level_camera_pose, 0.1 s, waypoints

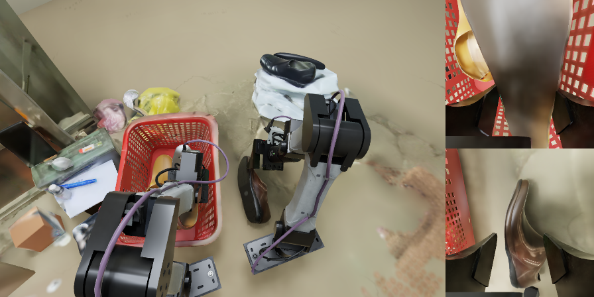R 128 791 363, -48 81 34, 87 47 13, 71. L -116 741 239, -15 89 44, 99 15 3, 70. Camera 895, 0 88 48, 100 0 0
R532698341452581534587547513071 L471685310485589544599515503070

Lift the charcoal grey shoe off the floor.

R532698341452580535588546515072 L470686311482586547598517507031
